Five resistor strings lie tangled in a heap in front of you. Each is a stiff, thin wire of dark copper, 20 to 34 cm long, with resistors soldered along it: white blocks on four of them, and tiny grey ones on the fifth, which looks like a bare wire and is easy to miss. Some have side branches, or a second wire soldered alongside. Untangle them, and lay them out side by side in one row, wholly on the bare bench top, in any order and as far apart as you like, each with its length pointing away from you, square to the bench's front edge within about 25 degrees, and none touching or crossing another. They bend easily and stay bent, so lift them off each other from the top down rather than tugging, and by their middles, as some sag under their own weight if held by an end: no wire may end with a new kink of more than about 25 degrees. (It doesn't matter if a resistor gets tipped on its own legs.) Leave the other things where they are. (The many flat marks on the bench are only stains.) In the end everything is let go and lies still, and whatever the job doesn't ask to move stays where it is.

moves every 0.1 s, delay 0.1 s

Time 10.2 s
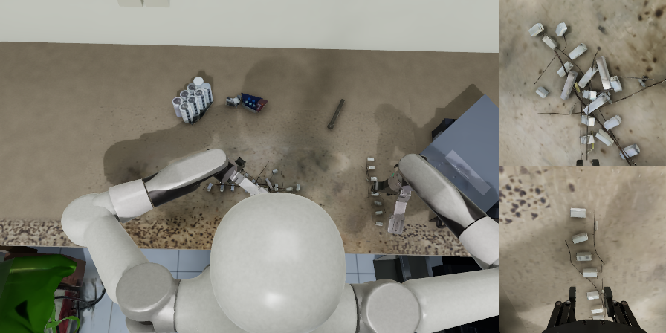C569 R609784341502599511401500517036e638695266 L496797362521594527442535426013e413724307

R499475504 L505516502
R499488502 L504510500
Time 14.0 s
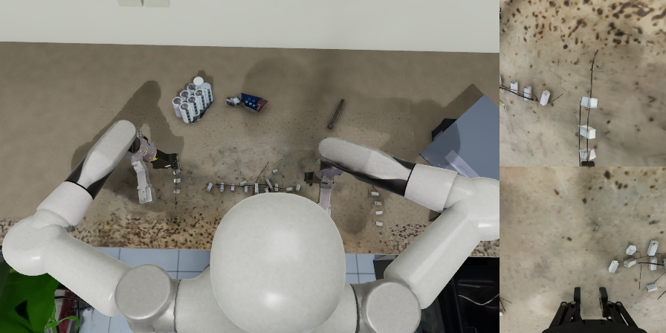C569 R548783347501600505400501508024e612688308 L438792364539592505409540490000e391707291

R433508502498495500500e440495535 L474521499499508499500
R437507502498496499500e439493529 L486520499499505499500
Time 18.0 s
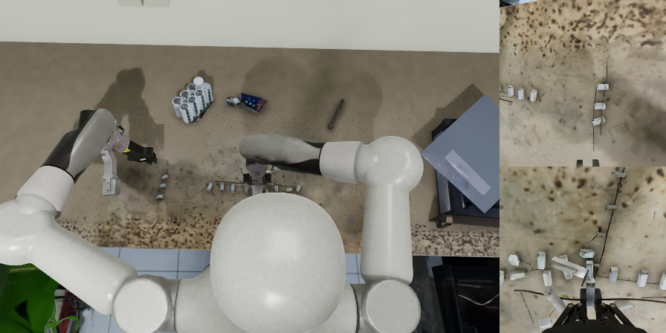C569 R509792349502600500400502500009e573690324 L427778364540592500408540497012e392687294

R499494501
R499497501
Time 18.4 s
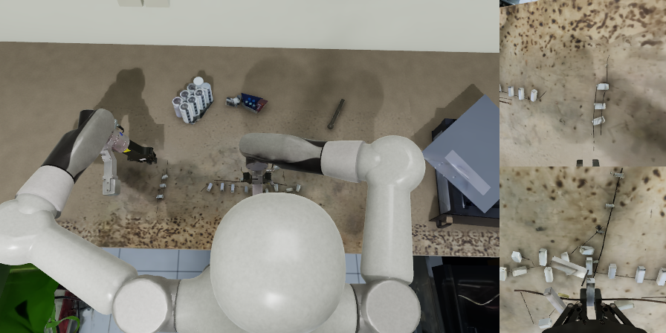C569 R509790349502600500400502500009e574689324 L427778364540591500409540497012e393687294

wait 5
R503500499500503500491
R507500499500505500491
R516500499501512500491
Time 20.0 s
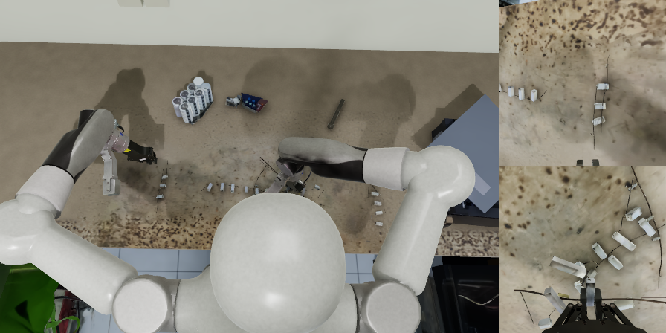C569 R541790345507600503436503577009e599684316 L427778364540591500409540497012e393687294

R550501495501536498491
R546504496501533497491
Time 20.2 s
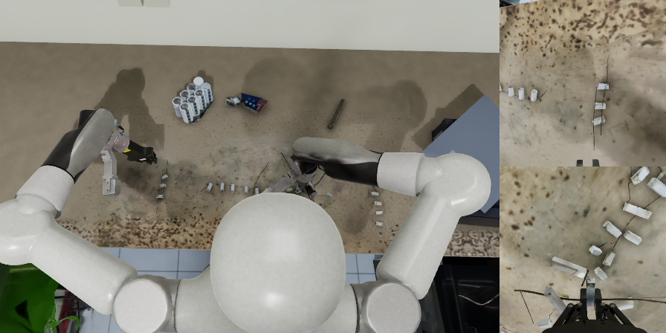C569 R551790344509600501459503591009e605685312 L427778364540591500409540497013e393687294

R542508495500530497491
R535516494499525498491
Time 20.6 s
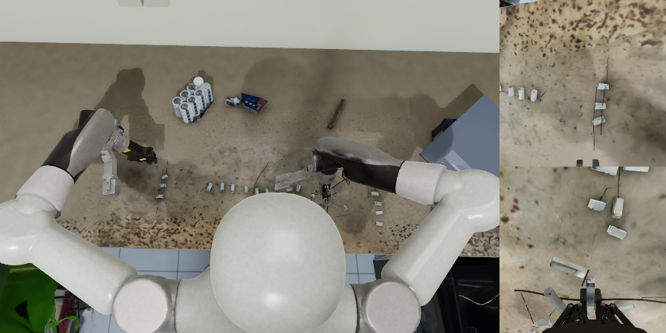C569 R565794343512599498494502600009e614690307 L427778364540591500409540497012e393687294

R513522496499509499491 L510501499500502501509
R506519498499504500491 L522503497500503503507
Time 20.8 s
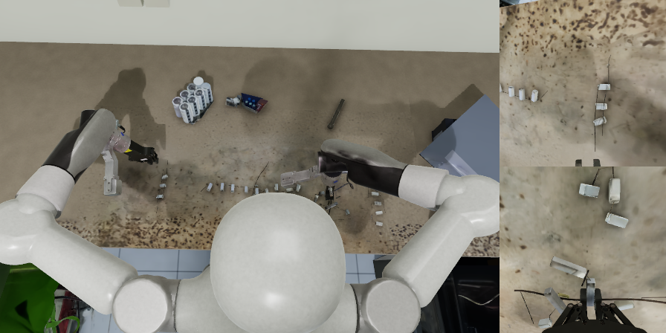C569 R567799342512599497500503600009e615693306 L429778364540592500408540498020e393686294

R503516498 L530505496500504505500
R500510499 L544506494500507507500
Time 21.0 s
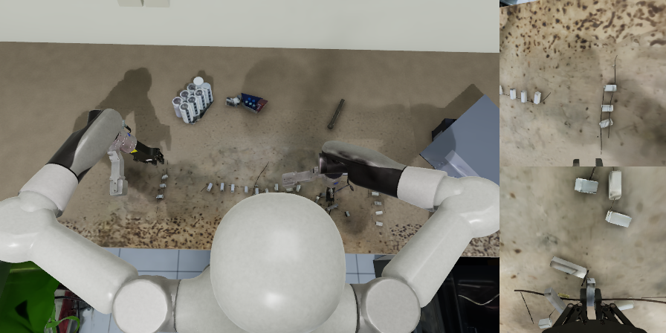C569 R568802342512599497502503600009e615695306 L435779363537593499407537500022e394685296

R500506499 L550507494500508508500
R499503500500500500515 L560508491501510508500e520497524
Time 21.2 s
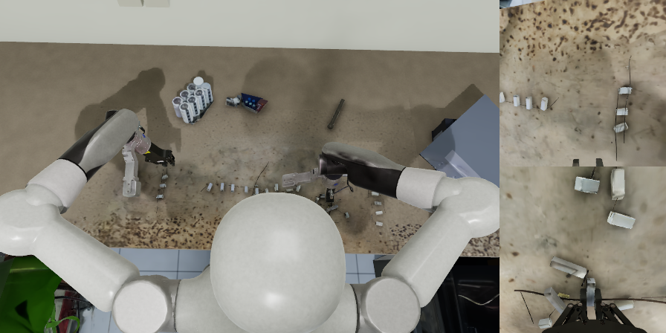C569 R568803342512599497502503600009e615695306 L445781362532595498405532505022e398683300

R500502499500500499515 L564509491501510509500e525500528
R499494500500500499513 L571510490500510509500
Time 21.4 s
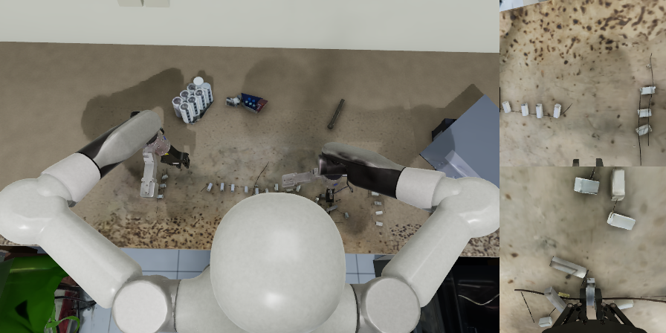C569 R568803342512599497502503600020e615695306 L457782360525597497404526511022e403682305

R498486500 L572511490501511510500
R498471501e500477498 L571511490502512510500
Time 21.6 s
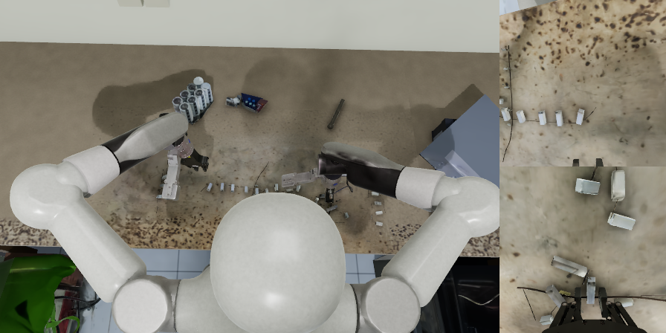C569 R567800342513599496502503600023e615693306 L472784359518598497403519517022e412681313

R498461502500499500500e501471495 L569511490502511509500e554508533
R500455505501490500500 L563510491502510508500e552512527
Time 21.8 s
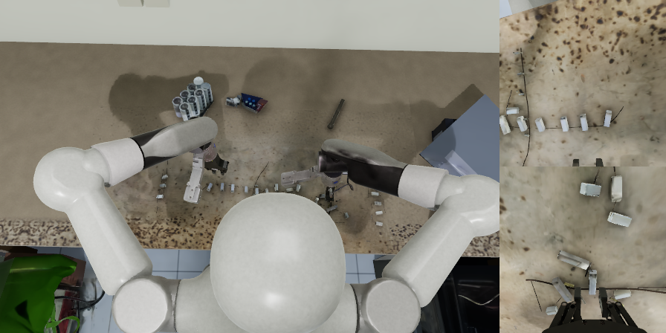C569 R567793341512599495502505600023e615688305 L485786357511599498404511525022e423682319

R501456504502482500500 L559509492501508507500
R503466503502475499500 L549507494502507506500
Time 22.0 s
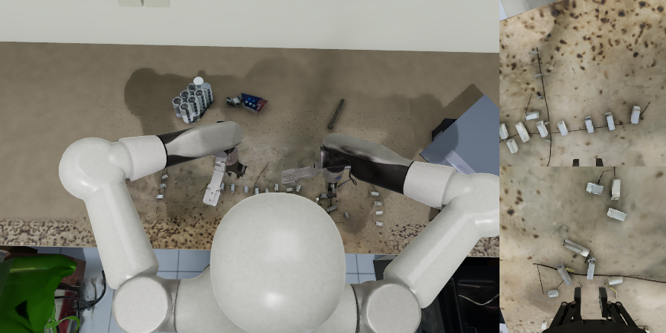C569 R566784342512599497488504599023e616682303 L497788355506600498405506530022e433683323

R502476502501470499500 L541506496502506505500
R502489501500470499500 L527505497501504504500
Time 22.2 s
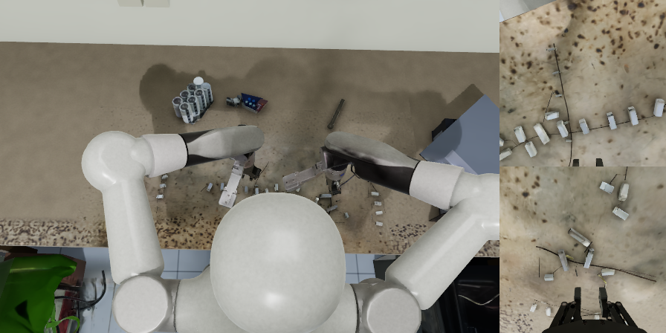C569 R566779342512599501467503594023e616678302 L505789354502600499406502534022e442684326

R502496501500471500500 L518503498501503503500
R503500499500479500500 L507502500e504509502
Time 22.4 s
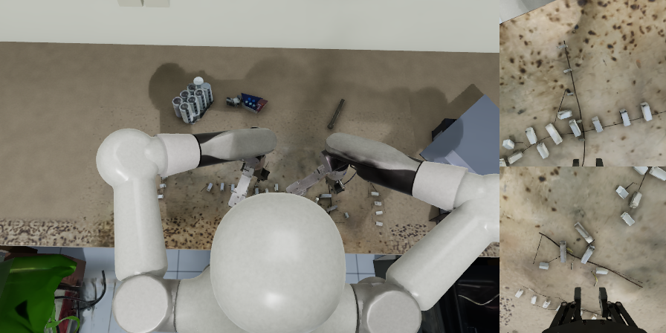C569 R566778343512599504447503585023e616675300 L509790353500600500407500536022e446685327

R503500499500487499500 L503501500e498509501
R502501500500494499500
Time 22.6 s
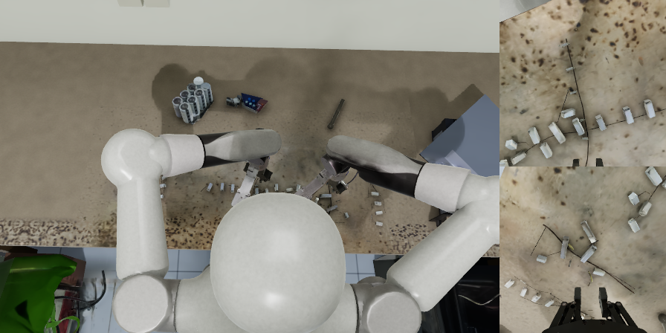C569 R567778342511599505439503579023e617675300 L510790353500600500407500537022e447687327

Re502504500
Re502504500 L498500502
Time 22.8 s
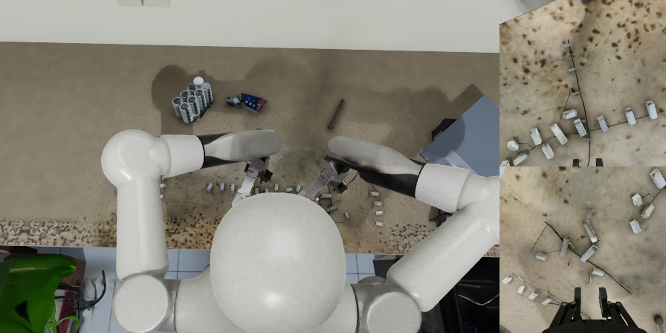C569 R567778343512599505437503578023e617675299 L510790353500600500407500537022e447687327

L498500502
hold
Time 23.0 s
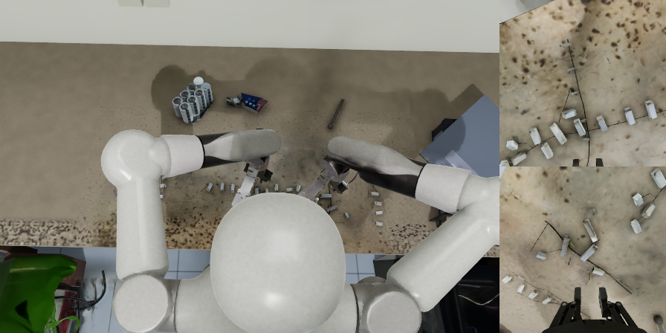C569 R567778343512599505437503578023e617676299 L510790353500600500407500537022e446687327

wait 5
L500504500
L500508500
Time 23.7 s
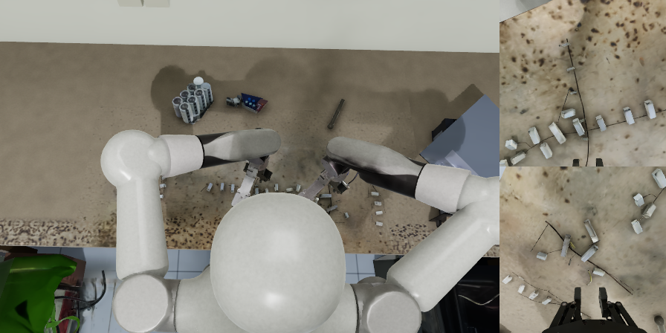C569 R567778342512599505438503578023e617676300 L510791354499600500407499537022e446688327

L501516498
L501522498
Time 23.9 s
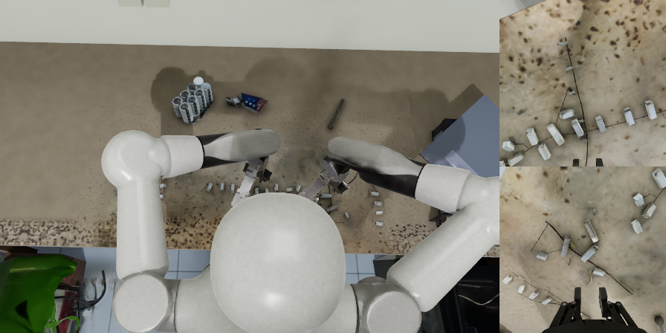C569 R567778342512599505438503578023e617676300 L510793354500600501407499536022e447689327

L501525497
L501524498e501522501
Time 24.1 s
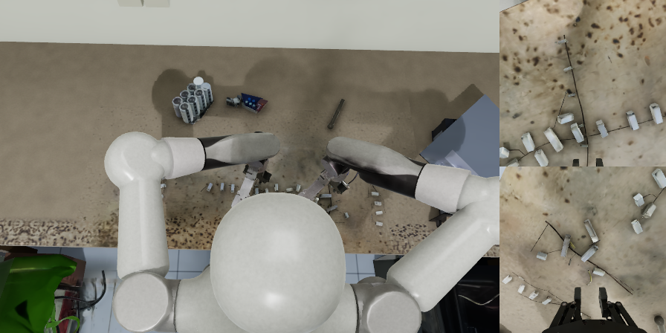C569 R567778342512599505438503578023e617676300 L509798354500600501407499536022e447693327

L502520498e500520500
L502517497
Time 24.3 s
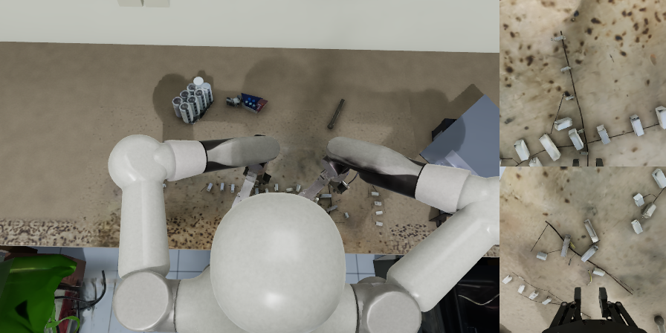C569 R567778342512599505438503578023e617676300 L510802354499600500407499537022e448696327

L501510499
L502506498
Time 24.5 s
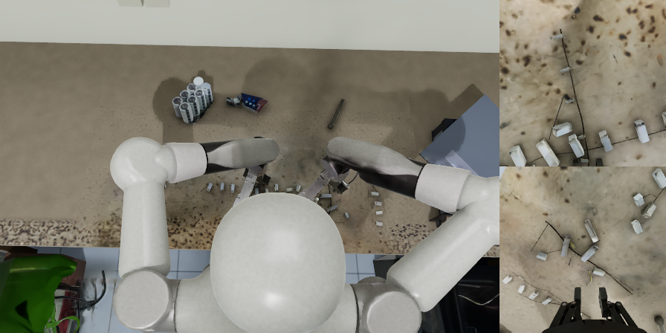C569 R567778342512599505438503578023e617676300 L509804354499600500407499536022e448698327

L502504498500500499478
L502504498500500499478
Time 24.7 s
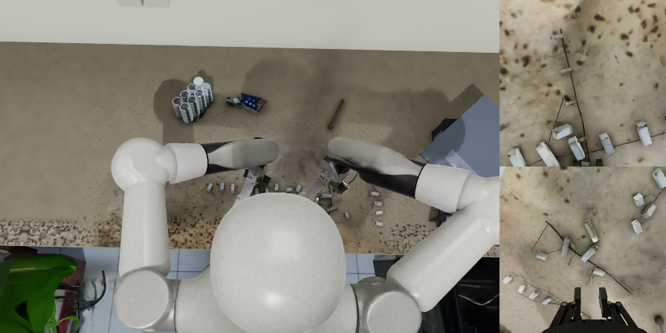C569 R567778342512599505438503578023e617676300 L510805354500600501407500536013e448699327

L501502498500500500488
L500502498500500500491
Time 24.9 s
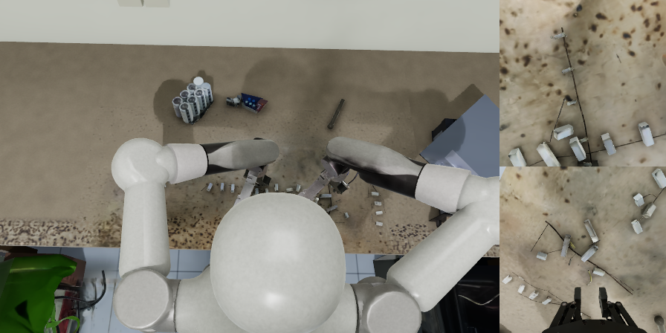C569 R567778342512599505438503578023e617676300 L510805354500600501407500536010e448699327

L500501499499500500491e497506499
L499499499499500500491e496506499
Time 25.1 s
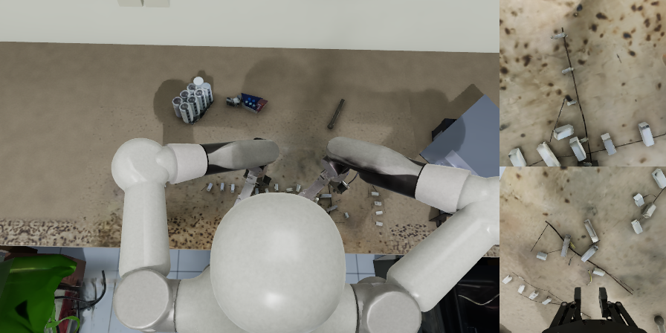C569 R567778342512599505438503578023e617676300 L510805354500600501407500537010e447700327

L497494500
L496490502
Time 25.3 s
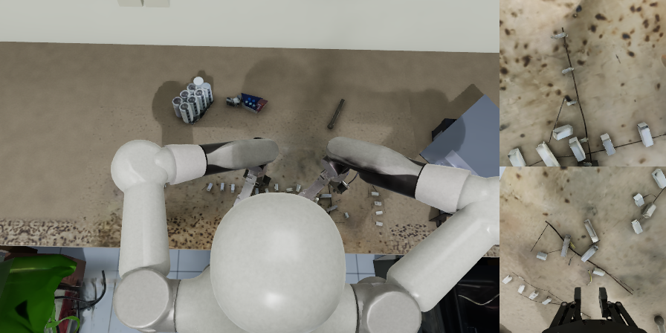C569 R567778342512599505438503578023e617676300 L509805354500600500407500536010e446700327

L495484504
L493482505
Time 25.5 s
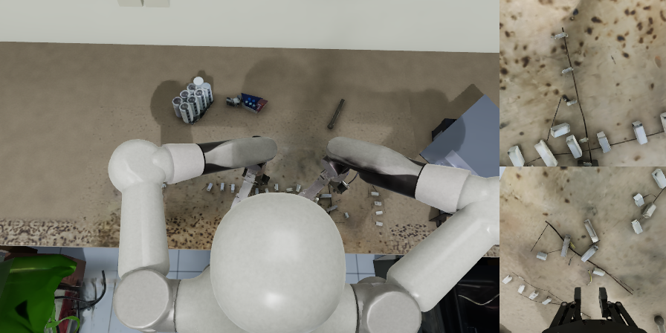C569 R567778342512599505438503578023e617676300 L508802354500600499407500536010e445698327

L493481505
L494482505
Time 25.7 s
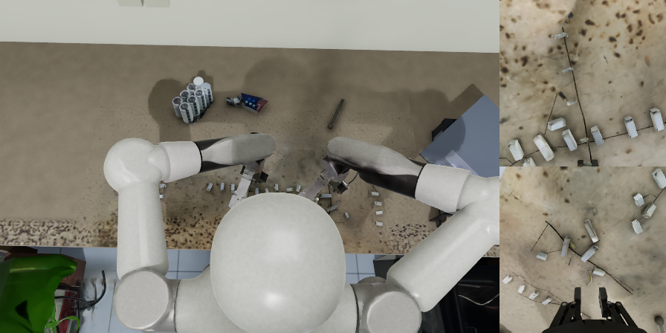C569 R567778342512599505438503578023e617676300 L506798355500600500407500536010e443696327

L497486503
L499490501
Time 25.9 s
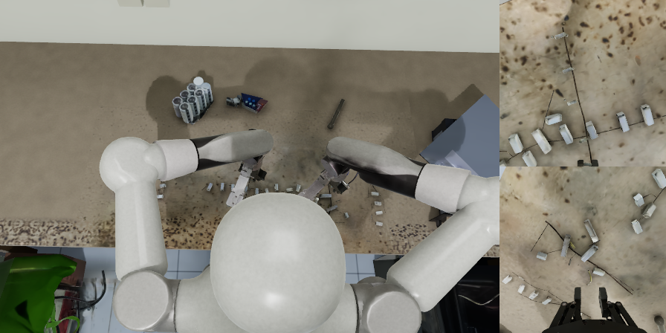C569 R567778342512599505438503578023e617676300 L506795356500600500407500536010e442695327

L501495499
L501498500
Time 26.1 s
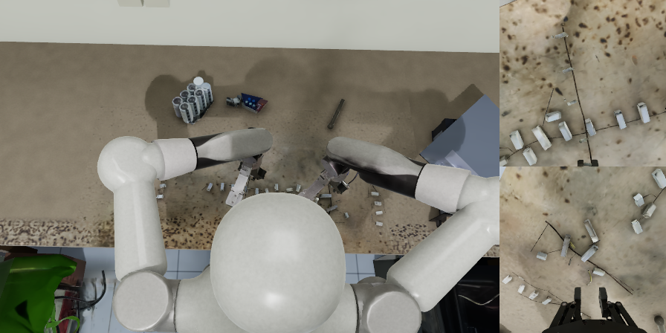C569 R567778342512599505438503578023e617676300 L506794356500600500407500536010e442694327

hold
hold
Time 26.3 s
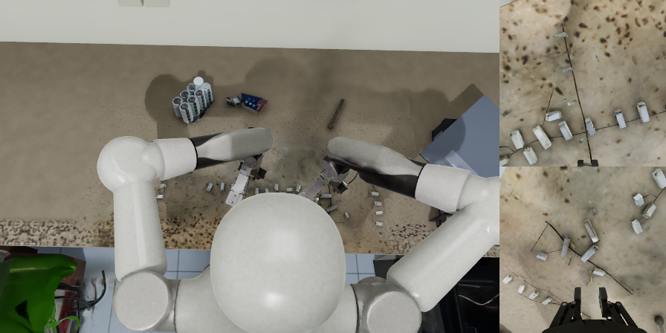C569 R567778342512599505438503578023e617676300 L506794356500600500407500536010e442694327

L493499500
L486499501501498500491
L468500502501495499491
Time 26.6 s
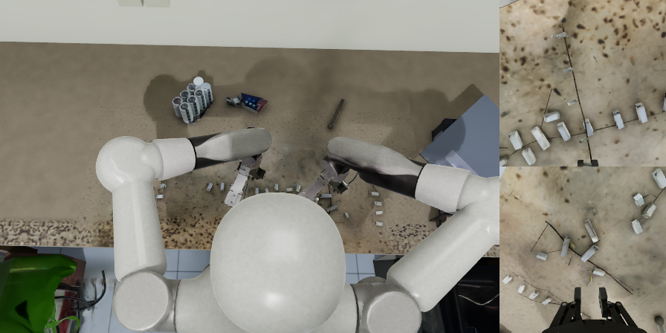C569 R567778342512599505438503578023e617676300 L503794356500600500406500535010e439693326

L454500503500494499491
L438500505500491498491
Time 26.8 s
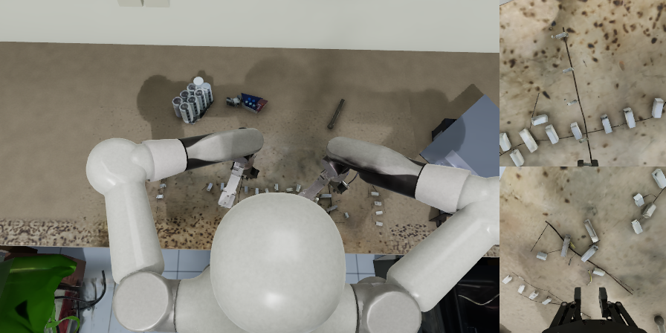C569 R567778342512599505438503578023e617676300 L494794357501600501405501531010e432692324

L433499505501490498491
L428502504501489498491
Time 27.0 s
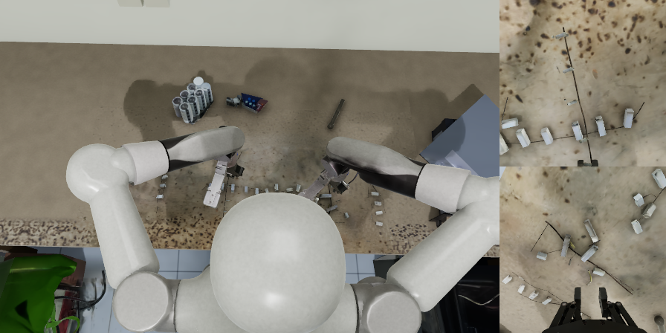C569 R567778342512599505438503578023e617676300 L481794358502600501403502525010e422692320

L430504504500490498491e450508468
L436510503500490499491e460513471
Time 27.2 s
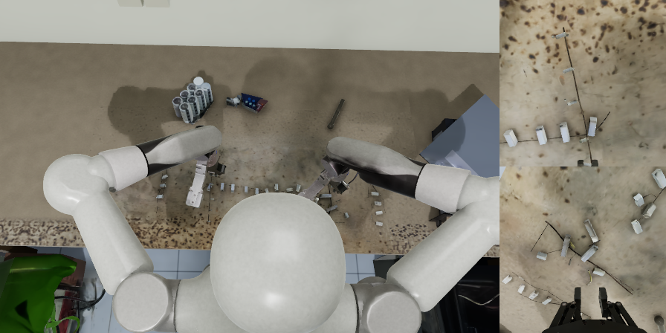C569 R567778342512599505438503578023e617676300 L467795360503600502402503519010e412693314

L446515502500491498491
L462516500500494498491
